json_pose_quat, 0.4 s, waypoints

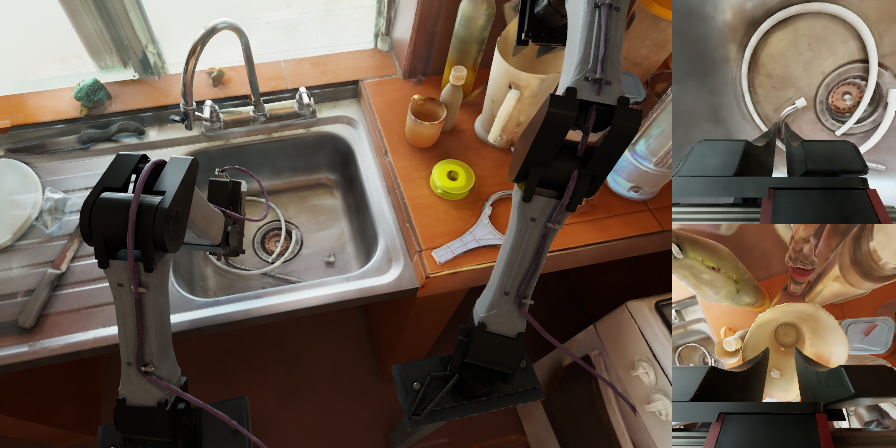R 475 -453 404, 60 -17 -78, -28 -96 0, 39. L 392 155 41, 55 7 -83, -17 -97 -19, 11. Camera -116 13 907, 51 -11 -85, -20 -98 0
{"right": {"position": [0.475, -0.453, 0.404], "rotation": [0.045, 0.934, -0.133, 0.330], "gripper": 0.039}, "left": {"position": [0.392, 0.155, 0.041], "rotation": [0.067, -0.950, 0.111, -0.284], "gripper": 0.011}}

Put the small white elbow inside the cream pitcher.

{"right": {"position": [0.433, -0.421, 0.458], "rotation": [0.056, 0.930, -0.134, 0.338], "gripper": 0.040}, "left": {"position": [0.408, 0.164, 0.120], "rotation": [0.206, -0.893, 0.091, -0.391], "gripper": 0.000}}
